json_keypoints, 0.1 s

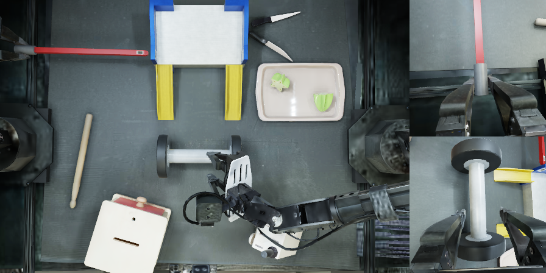R -46 -23 104, 39 58 -71, 87 0 48, 50. L 224 421 67, 1 -63 -78, -100 -2 0, 19. Camera -1 1 854, 3 -1 -100, 1 -100 1
{"right": {"points": [-93.3, -92.4, 190.0, -76.4, -23.1, 87.4, -15.5, -23.0, 121.2]}, "left": {"points": [222.3, 496.5, 161.0, 204.1, 421.0, 67.5, 243.1, 421.6, 67.5]}}

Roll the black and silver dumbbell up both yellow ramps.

{"right": {"points": [-93.3, -92.3, 189.9, -76.7, -23.0, 87.2, -15.3, -22.8, 121.3]}, "left": {"points": [216.5, 495.5, 156.3, 206.5, 418.5, 64.3, 226.5, 418.9, 63.9]}}
